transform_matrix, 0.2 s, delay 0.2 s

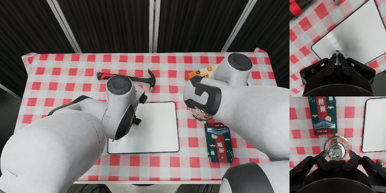R 513 -275 69, 0 2 -100, 5 100 2, 82. L 449 60 54, 0 2 -100, -57 -82 -1, 11. Camera 194 -18 897, 39 1 -92, -1 -100 -1
right matrix: -0.999 0.046 0.005 0.513 0.046 0.999 0.019 -0.275 -0.004 0.019 -1.000 0.069; gripper: 0.082
left matrix: 0.825 -0.565 -0.003 0.449 -0.565 -0.825 0.017 0.060 -0.012 -0.012 -1.000 0.054; gripper: 0.011

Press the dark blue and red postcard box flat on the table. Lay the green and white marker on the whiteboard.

right matrix: -0.998 0.059 0.001 0.520 0.059 0.998 0.003 -0.278 -0.001 0.003 -1.000 0.062
left matrix: 0.834 -0.552 0.000 0.445 -0.552 -0.834 0.004 0.061 -0.003 -0.003 -1.000 0.058; gripper: 0.000
